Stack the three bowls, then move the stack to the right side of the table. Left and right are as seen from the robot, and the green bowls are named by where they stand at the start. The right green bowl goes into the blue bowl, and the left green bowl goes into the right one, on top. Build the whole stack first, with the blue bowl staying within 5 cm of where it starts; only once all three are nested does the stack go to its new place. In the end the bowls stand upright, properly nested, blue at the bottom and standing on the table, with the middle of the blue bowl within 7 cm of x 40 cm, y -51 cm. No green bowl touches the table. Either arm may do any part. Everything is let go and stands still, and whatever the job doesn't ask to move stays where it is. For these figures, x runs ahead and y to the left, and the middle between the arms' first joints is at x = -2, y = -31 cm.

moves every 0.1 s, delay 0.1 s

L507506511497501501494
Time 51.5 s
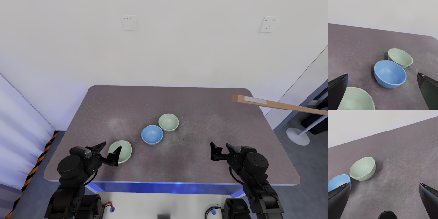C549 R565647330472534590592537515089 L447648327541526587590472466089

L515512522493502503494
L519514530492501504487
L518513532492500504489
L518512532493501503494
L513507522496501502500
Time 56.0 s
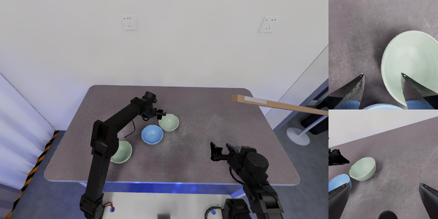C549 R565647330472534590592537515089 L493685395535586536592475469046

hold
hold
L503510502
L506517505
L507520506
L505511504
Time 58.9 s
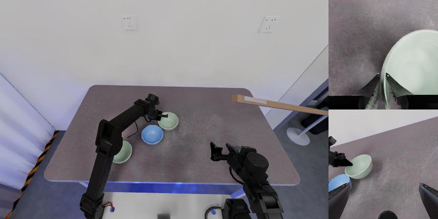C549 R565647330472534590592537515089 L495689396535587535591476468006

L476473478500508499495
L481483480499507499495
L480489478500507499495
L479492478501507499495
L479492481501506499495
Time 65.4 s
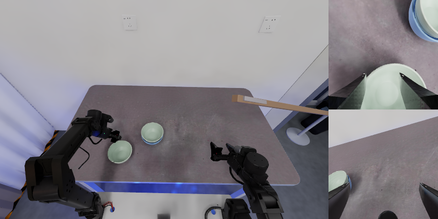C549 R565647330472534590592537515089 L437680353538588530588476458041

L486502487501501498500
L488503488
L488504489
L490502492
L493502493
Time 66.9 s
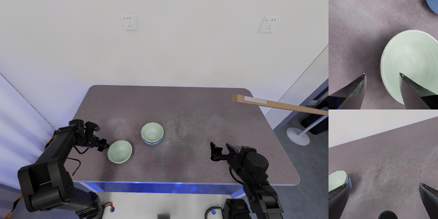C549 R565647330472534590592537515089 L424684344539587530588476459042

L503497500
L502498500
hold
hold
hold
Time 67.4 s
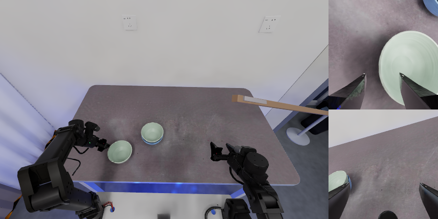C549 R565647330472534590592537515089 L425684344540586531587475458042

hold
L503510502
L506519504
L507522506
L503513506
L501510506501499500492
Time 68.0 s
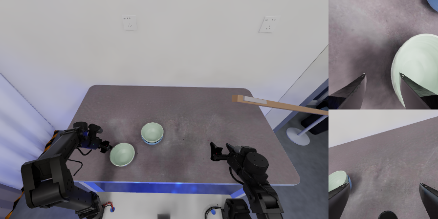C549 R565647330472534590592537515089 L427690344541586530586474457042

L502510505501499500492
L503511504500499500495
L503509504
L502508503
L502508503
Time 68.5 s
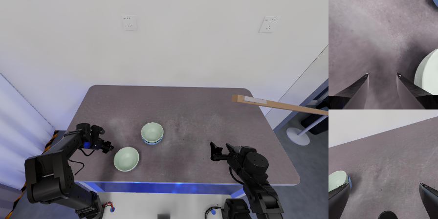C549 R565647330472534590592537515089 L428694346541586531587474457035

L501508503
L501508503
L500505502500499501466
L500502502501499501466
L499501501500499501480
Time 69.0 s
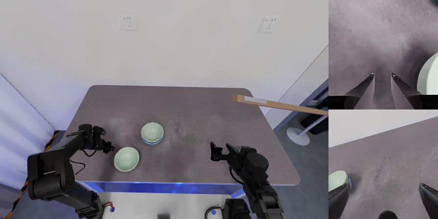C549 R565647330472534590592537515089 L429697347541586531587473458011

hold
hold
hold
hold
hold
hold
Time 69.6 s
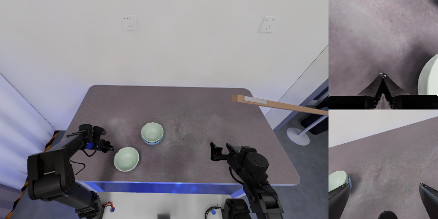C549 R565647330472534590592537515089 L429697347541586531587474458000

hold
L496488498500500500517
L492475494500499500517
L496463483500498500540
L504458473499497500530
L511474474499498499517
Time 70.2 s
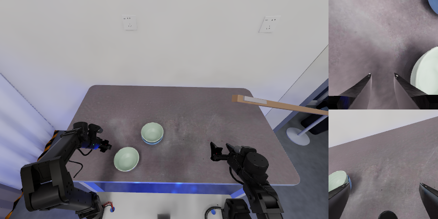C549 R565647330472534590592537515089 L427687344539586533588476460035

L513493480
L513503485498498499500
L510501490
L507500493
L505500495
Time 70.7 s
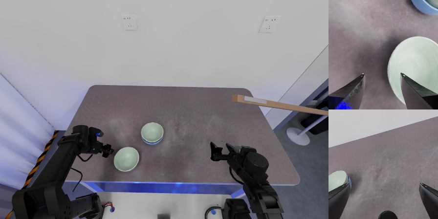C549 R565647330472534590592537515089 L433683336539586533589474462044

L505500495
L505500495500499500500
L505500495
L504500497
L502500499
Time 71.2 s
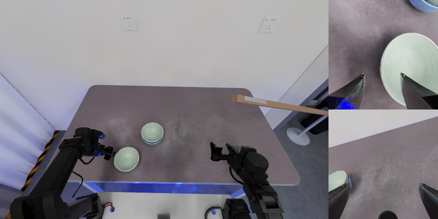C549 R565647330472534590592537515089 L435683333539586533589474463044

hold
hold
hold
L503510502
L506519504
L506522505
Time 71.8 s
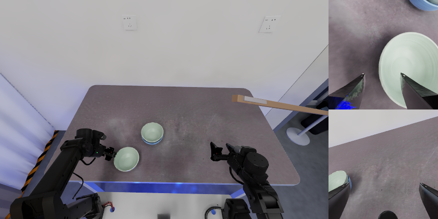C549 R565647330472534590592537515089 L437686333539586533589474463044

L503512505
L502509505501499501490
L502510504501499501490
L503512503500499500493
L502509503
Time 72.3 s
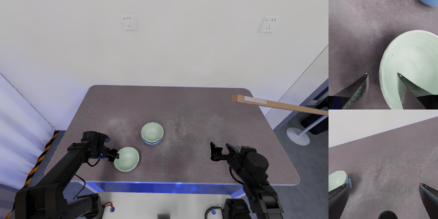C549 R565647330472534590592537515089 L438692334538586533590475463035

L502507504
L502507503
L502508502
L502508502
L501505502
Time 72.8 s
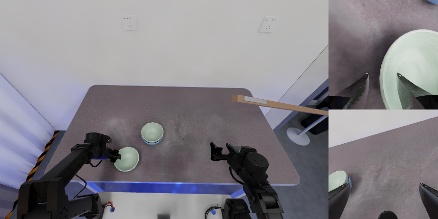C549 R565647330472534590592537515089 L440696335538586534590474464035

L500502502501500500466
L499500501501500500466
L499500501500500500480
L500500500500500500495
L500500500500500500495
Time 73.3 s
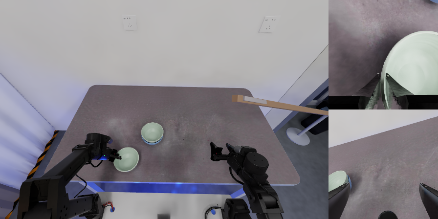C549 R565647330472534590592537515089 L440697336538586534590475464006

L500499500500500500495
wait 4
L501488501
L502477502
L511466513500504500495
L519463520499508500495
L526464527499510500495
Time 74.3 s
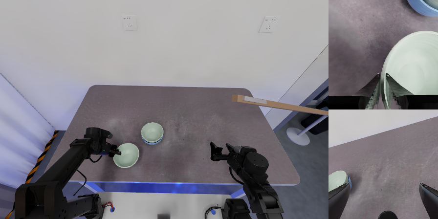C549 R565647330472534590592537515089 L442687340539586534589476460006

L528468528498510500495
L526476527497509500495
L523482525498508500495
L522487522498507500495
L523491523499508500495
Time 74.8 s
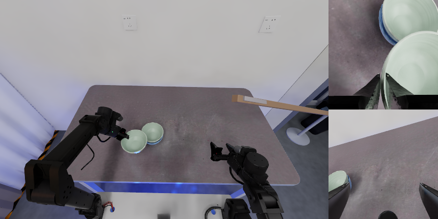C549 R565647330472534590592537515089 L454673354543586527582475448006

L524494525499508500495
L525496526499508500495
L526498526499508500495
L526501526499508500495
L524503524499507500495
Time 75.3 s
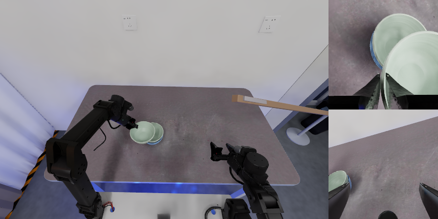C549 R565647330472534590592537515089 L465670367546586521575475438006

L517503515499505500495
L514504511499504499495
L513505511499504499495
L514507511499505499495
L512506508499504499495
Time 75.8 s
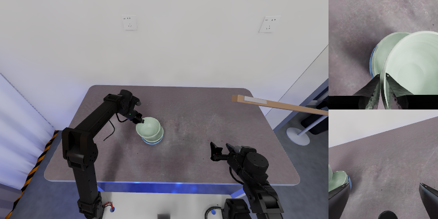C549 R565647330472534590592537515089 L472672376547586518571475434006

L510504506499504499495
L509503505499503499495
L509504504499503499495
L509505503
L508504504
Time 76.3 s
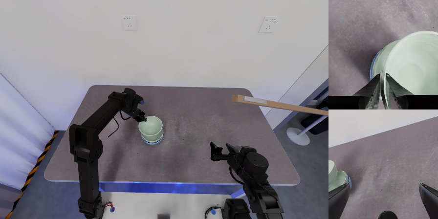C549 R565647330472534590592537515089 L475673379547587516568475431006

L507504504499503499495
L506503501
L504503499
L504502498
L504502499
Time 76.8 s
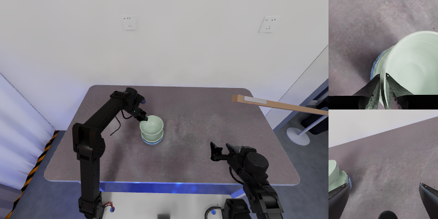C549 R565647330472534590592537515089 L476674381548587515567476430006

L504502499
L503502498
L502502498
hold
hold
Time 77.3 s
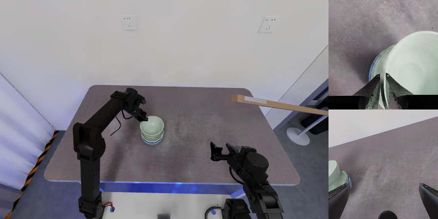C549 R565647330472534590592537515089 L477674381548586514566474429006

hold
L500509500500500501495
L498517500500500502495
L498518501500499503495
L498515503501499503495
L498513503
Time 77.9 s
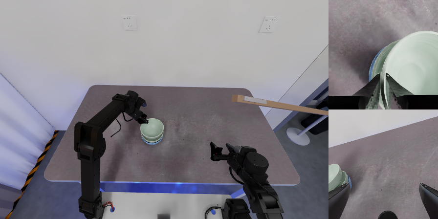C549 R565647330472534590592537515089 L477680380547587513566474429006

L498511503
L498509503
L498508503
L497508502
L497508502
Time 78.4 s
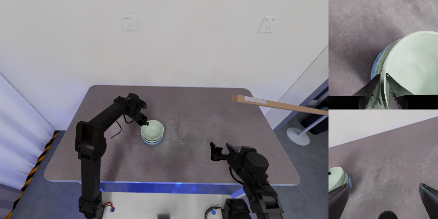C549 R565647330472534590592537515089 L477684380547587513566475429006

L498506502
L497505502
L497505502500499503527
L497505502500499503527
L497505501500499503520
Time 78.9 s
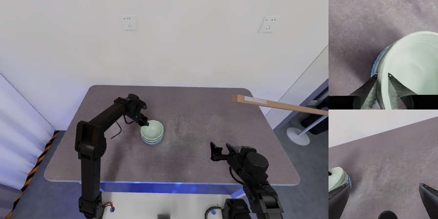C549 R565647330472534590592537515089 L477685380547587513566475429020

L497503501
L497502501
L498501501
hold
hold
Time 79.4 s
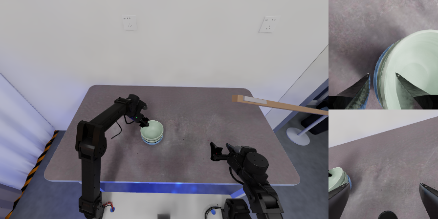C549 R565647330472534590592537515089 L477686380545588514567476430031

hold
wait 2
L497492499
L494484498501501499500
L487475493505507497500
L482470489508514494500
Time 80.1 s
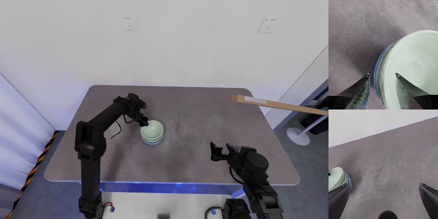C549 R565647330472534590592537515089 L475683380545588514566477429031

L479479481510518492509
L477490474510519492509
L479504473511520492514
L483511475513520491510
L493522484513520491514
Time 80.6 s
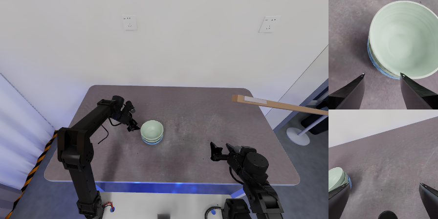C549 R565647330472534590592537515089 L464679370558581513545482412046

L501527493513519491510
L508528499513518492514
L509524500511515493510
L509518501509513493506
L506509501506508495500
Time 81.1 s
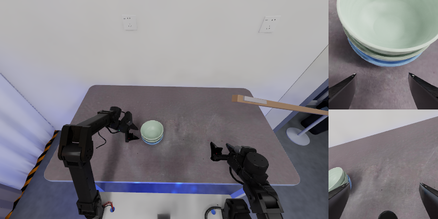C549 R565647330472534590592537515089 L465692367568573508519493402066

L506507500504505496500
L507506500503504497500
L508507499502504497500
L508506498501503497500
L507504498501503497500
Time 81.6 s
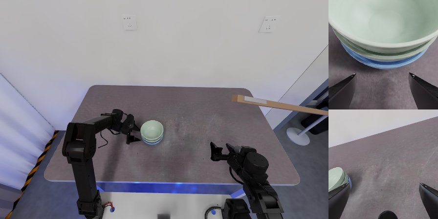C549 R565647330472534590592537515089 L467697367571570507512498401066

L506504499501503497500
L506504499501502497500
L506504499501502497500
L505502498500502497500
L503499498
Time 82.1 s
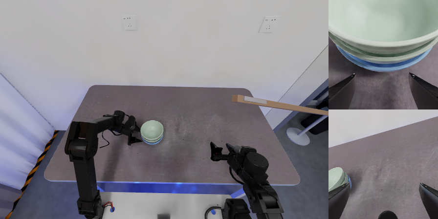C549 R565647330472534590592537515089 L469700368572569506509499400066

L502498498
L502497497
L502498497
L502498497
L501498498
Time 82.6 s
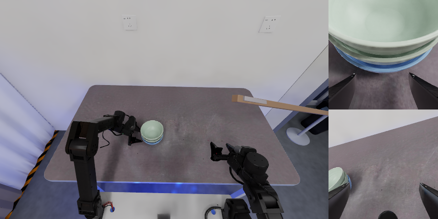C549 R565647330472534590592537515089 L470700368573568506509499400066

hold
hold
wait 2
L503500501
L507500501
L510500501
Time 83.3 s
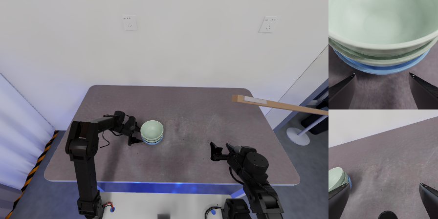C549 R565647330472534590592537515089 L470700367573568505508499400066

L511500502
L511500502
L513501502
L517501502
L520501503
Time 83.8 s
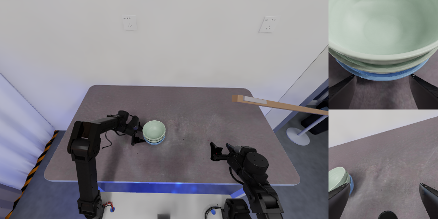C549 R565647330472534590592537515089 L476699367574567505507499400067

L524501504
L526501504
L527501504
L528501504
L528501505
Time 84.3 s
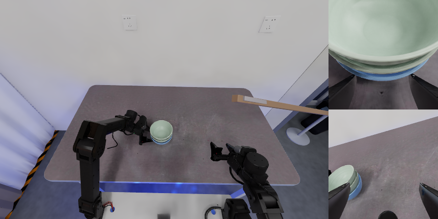C549 R565647330472534590592537515089 L487699368574567504507499400067

L527501505
L527501505
L527502505
L528501505
L528501505
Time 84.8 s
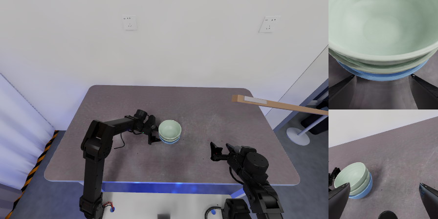C549 R565647330472534590592537515089 L500699369574568504507499400067

L528501505
L528501505
L527501504
L528501505
L528501505
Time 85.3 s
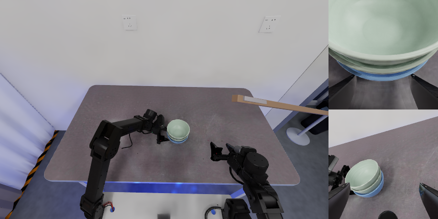C549 R565647330472534590592537515089 L512699370573568504507499400067

L528501505
L528501505
L528501505
L528501504
L528502503
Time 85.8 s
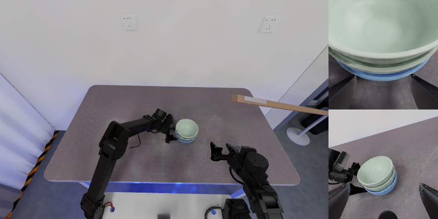C549 R565647330472534590592537515089 L525699372573568504507499400067

L526502503
L522502503
L517502503
L510502503
L509502503
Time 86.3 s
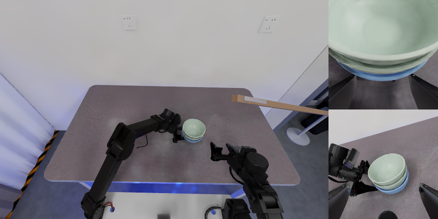C549 R565647330472534590592537515089 L535699372573568504507499400067

L510502503
L510502503
L510502503
L510502503
L510502503
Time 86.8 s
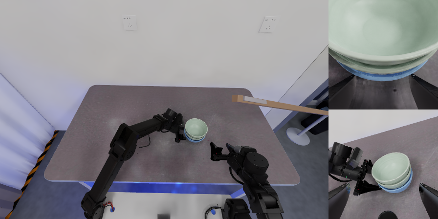C549 R565647330472534590592537515089 L539699373573568504507498400067

L508502502
L505502502
L503502502
L502502502
L502502502
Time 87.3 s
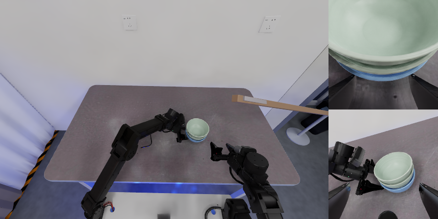C549 R565647330472534590592537515089 L540699373573568504508498400067

L502502502
L502502502
L501501502
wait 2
L491495500
L482489499
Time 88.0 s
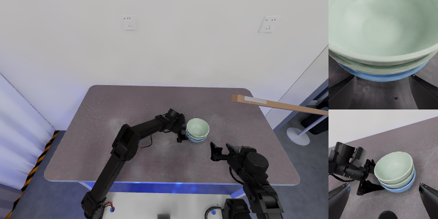C549 R565647330472534590592537515089 L541700373573568505508499400067

L473475500
L470465500
L474458498
L480457496
L482457495
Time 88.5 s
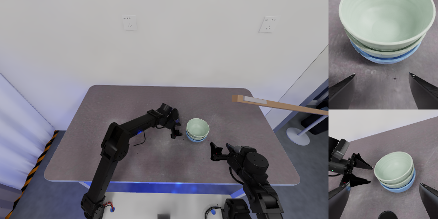C549 R565647330472534590592537515089 L530687374573568507510500400067

L482457494
L488473495
L494490495
L497502495
L498501496
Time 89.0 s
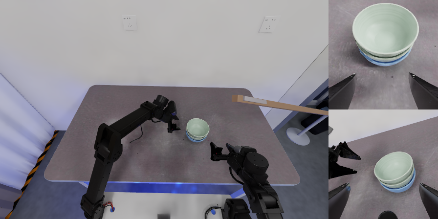C549 R565647330472534590592537515089 L525673373573568507509500400067

L499500497
L499499498
L499499498
hold
hold
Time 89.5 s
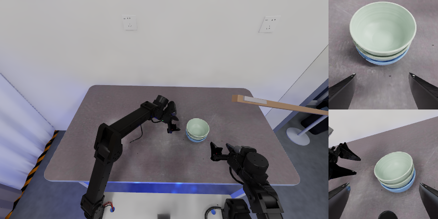C549 R565647330472534590592537515089 L525674372573568506509499400067

hold
hold
hold
hold
hold
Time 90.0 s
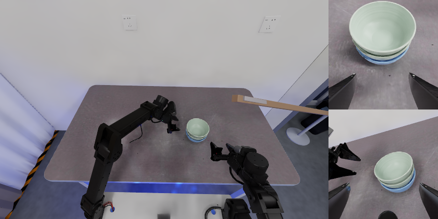C549 R565647330472534590592537515089 L525674372573568505508499400067

hold
hold
hold
hold
hold
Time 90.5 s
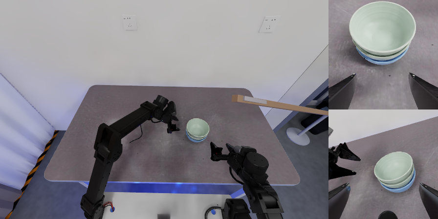C549 R565647330472534590592537515089 L525673372573568505508499400067

hold
hold
hold
hold
hold
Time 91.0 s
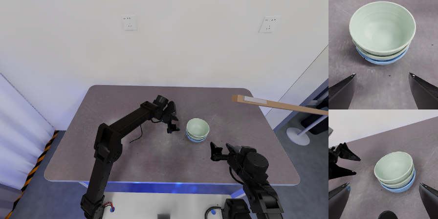C549 R565647330472534590592537515089 L525673372573568505508499400067

done
